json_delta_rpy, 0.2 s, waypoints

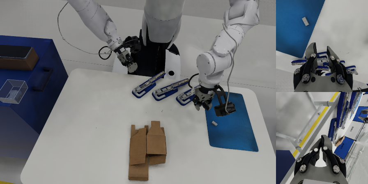R 274 -143 31, 48 61 -63, 38 50 78, 0. L 510 172 76, 16 8 -98, 43 -90 0, 27. Camera 926 -90 729, -59 -2 -81, -7 100 3

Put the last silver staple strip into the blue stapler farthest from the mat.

{"right": {"position": {"x": -0.1, "y": 0.1, "z": -0.1}}, "left": {"position": {"x": 11.9, "y": 26.7, "z": -4.1}, "rotation": {"roll": 0.1, "pitch": -0.2, "yaw": 7.6}}}
